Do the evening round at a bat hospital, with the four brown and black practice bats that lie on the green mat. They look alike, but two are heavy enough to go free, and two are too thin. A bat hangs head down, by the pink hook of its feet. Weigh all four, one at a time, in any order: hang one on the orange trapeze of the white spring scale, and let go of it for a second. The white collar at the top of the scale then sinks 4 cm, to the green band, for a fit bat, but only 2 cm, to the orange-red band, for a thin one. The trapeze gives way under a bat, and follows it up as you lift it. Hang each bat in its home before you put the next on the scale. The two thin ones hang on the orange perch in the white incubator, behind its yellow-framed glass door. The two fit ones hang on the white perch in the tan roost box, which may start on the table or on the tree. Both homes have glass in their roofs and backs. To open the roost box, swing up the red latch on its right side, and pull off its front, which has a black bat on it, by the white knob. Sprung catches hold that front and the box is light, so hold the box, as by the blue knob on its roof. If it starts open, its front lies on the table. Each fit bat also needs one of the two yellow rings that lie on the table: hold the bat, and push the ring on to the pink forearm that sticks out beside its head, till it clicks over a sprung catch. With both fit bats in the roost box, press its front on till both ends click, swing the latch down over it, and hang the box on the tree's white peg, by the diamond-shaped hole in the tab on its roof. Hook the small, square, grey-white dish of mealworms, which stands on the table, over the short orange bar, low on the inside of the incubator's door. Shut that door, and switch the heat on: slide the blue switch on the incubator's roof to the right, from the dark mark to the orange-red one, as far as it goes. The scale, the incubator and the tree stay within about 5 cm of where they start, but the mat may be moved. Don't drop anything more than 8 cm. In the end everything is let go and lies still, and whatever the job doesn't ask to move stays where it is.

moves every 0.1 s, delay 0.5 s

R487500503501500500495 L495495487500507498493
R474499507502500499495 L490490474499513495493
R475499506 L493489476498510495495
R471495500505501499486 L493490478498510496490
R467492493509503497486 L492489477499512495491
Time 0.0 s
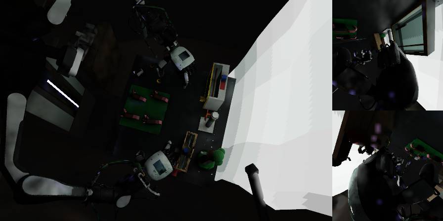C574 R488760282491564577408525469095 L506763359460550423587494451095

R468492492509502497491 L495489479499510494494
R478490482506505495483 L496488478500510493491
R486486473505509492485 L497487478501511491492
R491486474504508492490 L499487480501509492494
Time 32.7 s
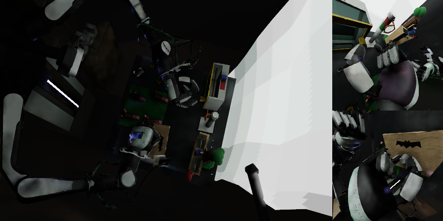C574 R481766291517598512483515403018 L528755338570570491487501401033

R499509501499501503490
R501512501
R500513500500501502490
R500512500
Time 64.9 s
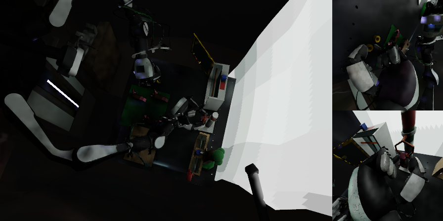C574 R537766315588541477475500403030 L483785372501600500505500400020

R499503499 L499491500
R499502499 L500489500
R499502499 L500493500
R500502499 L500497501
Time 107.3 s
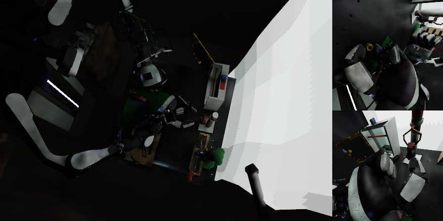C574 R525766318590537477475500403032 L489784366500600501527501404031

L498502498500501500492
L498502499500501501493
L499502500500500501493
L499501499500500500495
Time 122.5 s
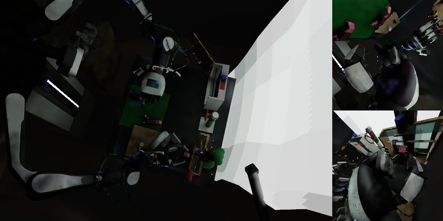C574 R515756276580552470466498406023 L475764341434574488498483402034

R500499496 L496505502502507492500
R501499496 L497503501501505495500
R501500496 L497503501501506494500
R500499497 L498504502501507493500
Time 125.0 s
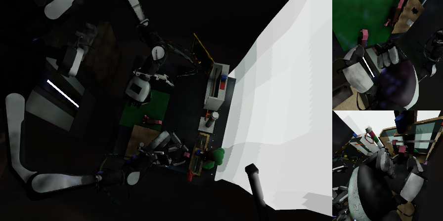C574 R515756276580552470466497406023 L468772344461590517461501408037

R510501496
R507502497
R506503497
R506504496
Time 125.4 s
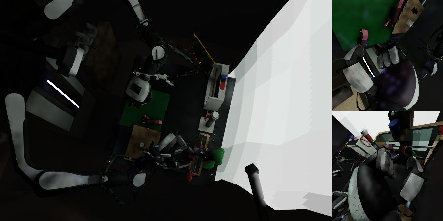C574 R521757274580552470466497406023 L468772344461590517461501408037

R503506496
R500507497
R499508497
R499505497
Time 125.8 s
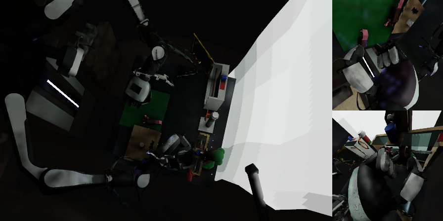C574 R524758273580552470466498406023 L468772344461590517461501408037

R500502496
R500501496
R500501496
R500501496
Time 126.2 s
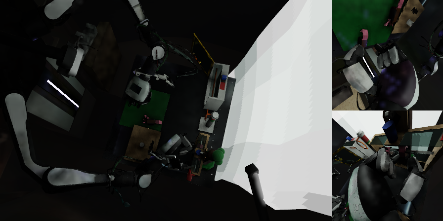C574 R525760273580551470466498406023 L468772344461590517461501408037

R500501496
R500501496
R500501497
R500500497
R500500497
R500500497
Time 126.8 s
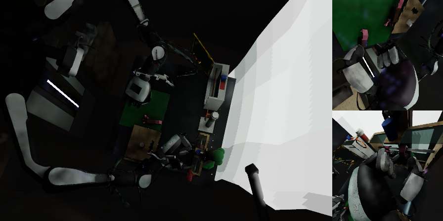C574 R525760273581551470466498406023 L468772344461590517461501408037

R500500498
hold
hold
R500501498
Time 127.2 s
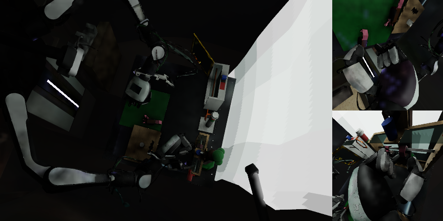C574 R525760273581551470466498406023 L468772344461590517461501408037

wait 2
R500500498
R500500498500501500514 L496508501
R500500498500501500513 L492516503
R500501499500501500510 L489521506
R500500500500500500506 L488522506
R493498503500500500505 L489519504
R487495506500500500505 L490518504
R482494507501499500505 L493512503501500501462
R481493506501499500505 L496506502501500501462
R477493506500500501505 L498501500500500501477
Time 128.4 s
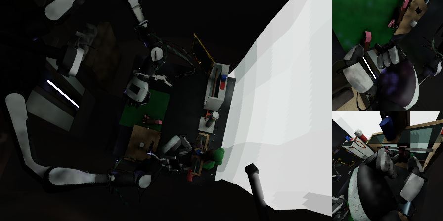C574 R525760273580551469465498406025 L467777345462591516461500408037

R475492507 L498501500500500501481
R476492507 L498501501500500500481
R480493504 L498501501501500500481
R484494502 L498501501
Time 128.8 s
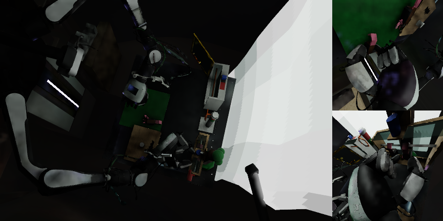C574 R521759275580551469465498406025 L464782346462591517461500408024

R487495502
R489496502
R491496503
R492496503
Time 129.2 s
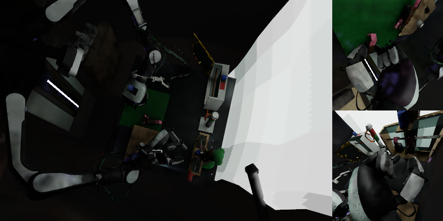C574 R513757278580552469466498406026 L464782346462591516461500408023

R492496503
R492497503
R494498502
R496499501
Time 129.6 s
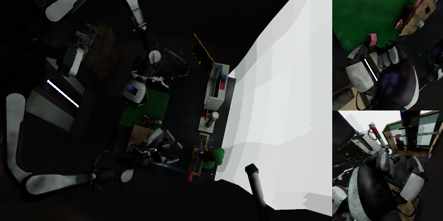C574 R509756279580552469465498406026 L464782346461591517461500408023

R498499501
R499499501
R499498502
R499499502
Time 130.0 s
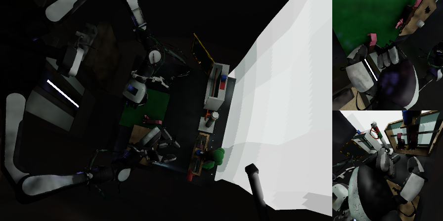C574 R506755280580552469465498406026 L464782346461591517461500408023

R500499502
R500499502
R500498502
R500499502
R500499501
hold
R499498502
R500498502
R491501509506497505505 L500487500
R483504516512495510505 L500474500499500500490
R478502518512493512505 L505465495491500495490
R477502518511493512505 L511461491485499491490
R478499515510493512505 L512466494484498489490
R478499515510493514505 L513470495484498488490
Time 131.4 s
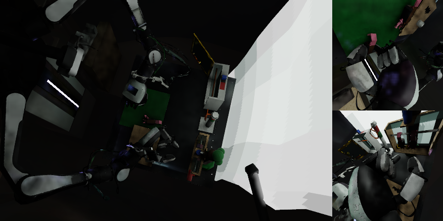C574 R505755279580552469465497406026 L464782346461591517461500408023

R481497512508493514505 L514472495485497488490
R482497511507493514505 L515472495485496487490
R483497507505494514505 L518472492485495486490
R484499503504495515505 L520474491486495486490
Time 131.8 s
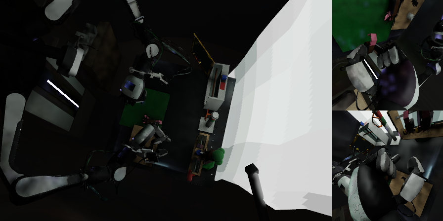C574 R496759287567573486471509405026 L465772345469595508458495409023

R486501499502497516505 L524475487487494485490
R487504497501497516505 L526476484488494485490
R489506497500497515505 L527478481489494486490
R490508497500498515505 L528480479490494486490
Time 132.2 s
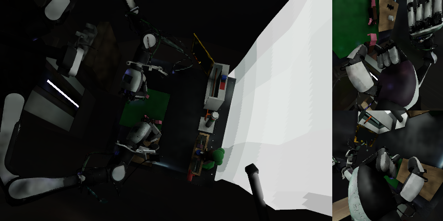C574 R487760292548588502477515404027 L470762342488599488457484411023

R495506500500498510505 L521486483493496491490
R496507500500498510505 L520488481494496491490
R493509500500499513505 L527486479493495488490
R495508499499499511505 L524487480494495490490
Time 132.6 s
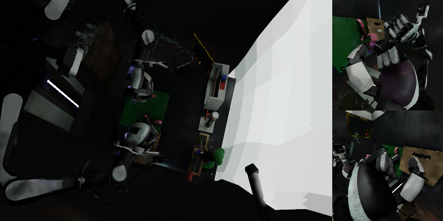C574 R480762292524597507476512404027 L479754337512595472458479412023

R494508498498499511505 L526490481495495489490
R493509497498500514500 L530491479495495486490
R495507498498500511500 L525493483496495490490
R500502501499499504500 L526497484496495490490
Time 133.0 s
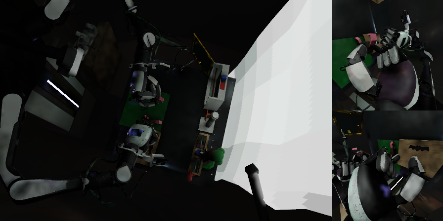C574 R477766290504600507475508404027 L488749331529589464459478411023

R501500503 L531499483496494486490
R500499502 L524502487498495491490
L524509489499495492490
L530509489498494487490
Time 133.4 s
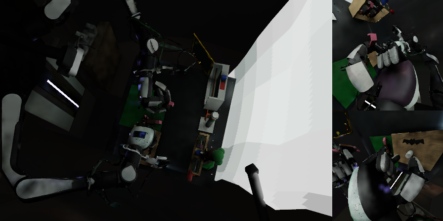C574 R473770288486599505472500404028 L498746324547580462461480410023

L525510492499495491490
L521515494501495492490
L521513496501495489490
L519515497501495492490
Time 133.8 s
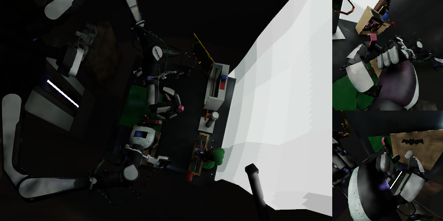C574 R474770289484599504473499404028 L509746320563569463464484408023

L513510497500496495490
L511508498500497496490
L510507499501497495490
L510507500501496495490
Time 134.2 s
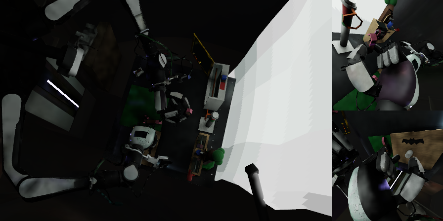C574 R473770289483599504473500404028 L518749318576557468467491406023

L509505500501497496490
L507504500500498497490
L508503501500497497490
L508504501500497497490
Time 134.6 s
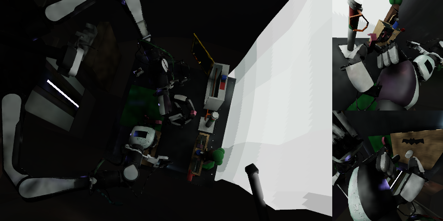C574 R473770289483599504473500404028 L523754317582550472471496404023

L508504500500497497490
L506502500
L503500500
L502497500
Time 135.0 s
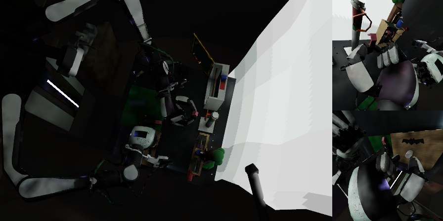C574 R473770289484599504473500404028 L525757317586545476473499404023

L503497500
L503497500
L503497500
L503497500
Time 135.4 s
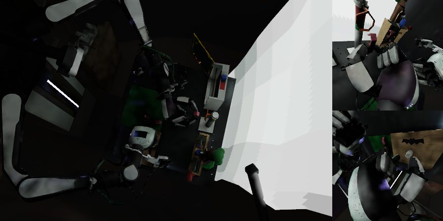C574 R473770289484599504473500404028 L527759317588543478475501403023

L503497501
L503497501
L503497501
L503497501
L503496501
L503497500
L502498500
L502499500
hold
L501498500
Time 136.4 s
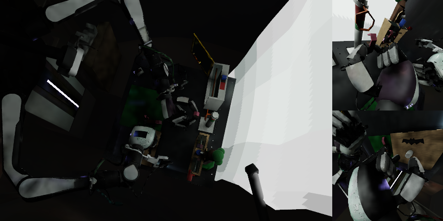C574 R473770289484599504473500404028 L527759317588543478476501403023

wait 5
R499508501 L507498498
R497517502 L513497495
R496521502 L517495494
R496520501 L516495494
R497518502 L514497495
R497517502 L513499495
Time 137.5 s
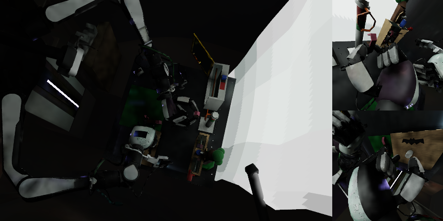C574 R474770289484599504473500404028 L527759318588543479476501403023

R497511501501500501470 L509505497
R499505500501500501470 L505511498
R500501500500501500483 L501515498
R500501500500500500486 L499516499
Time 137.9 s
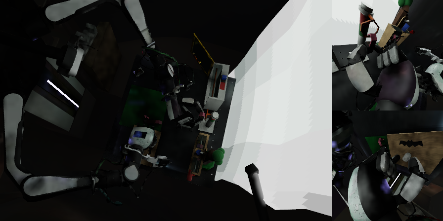C574 R473776289485599504474500403028 L533758316588543479476501403023

R500501499500500500486 L499513499
R500501500500500500486 L499508499
R499501500 L500507499
L500508500
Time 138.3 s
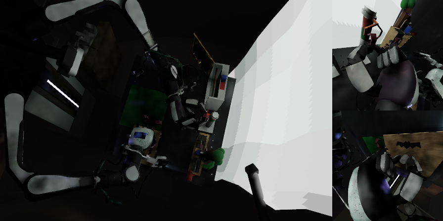C574 R472779290484599505474501403017 L536759315588542479476500403023

L500510500
L500510501
L500508501
L500505501500501500517
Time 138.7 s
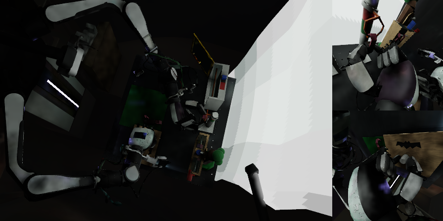C574 R472779290484599505474501404017 L536763315588542479476500403023

L500503500500501500517
L500502501500500500514
L499502501500500501508
L499502500500500501506
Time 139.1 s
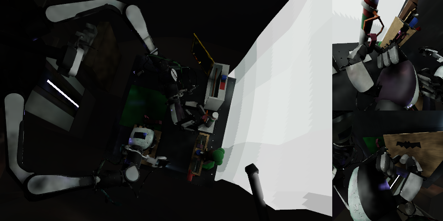C574 R472779290485599505474501404017 L536765315588542478476500403023

L500502500501500500505
L500502500501500500505
hold
hold
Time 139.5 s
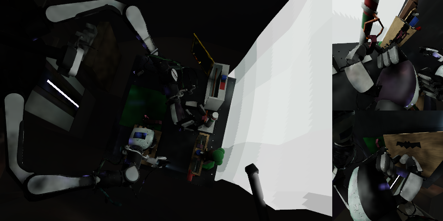C574 R472779290485599505473501404017 L536766315588542478476500403029

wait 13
L501500500499500497500
L502500499498500494500
L501502500499500497500
L500502499
L500500500500500500468
L501499500500500500468
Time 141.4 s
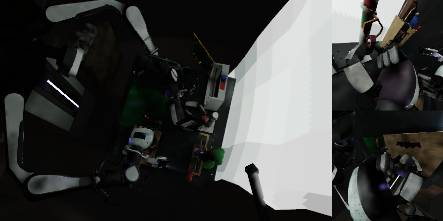C574 R472780290485599505473501404017 L536766314588541478475500403031

L501499500499500500481
L501499500499500499481
L501499500500499499481
hold
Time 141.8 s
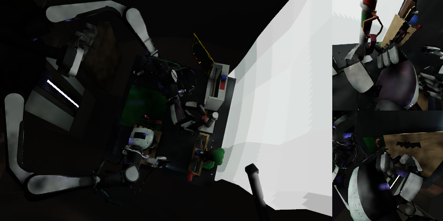C574 R472780290485599505473501404017 L536766314590538477475500403027

hold
hold
hold
hold
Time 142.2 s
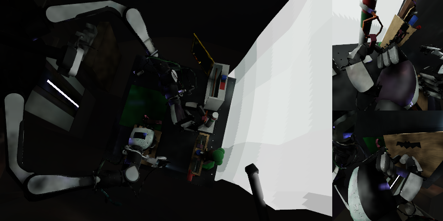C574 R472780290485599505473501404017 L536766314590537477475500403023

R500487501 L500492501
R500475501 L500484501
R501469502502497491490 L500478500
R503468504504495483490 L501475501
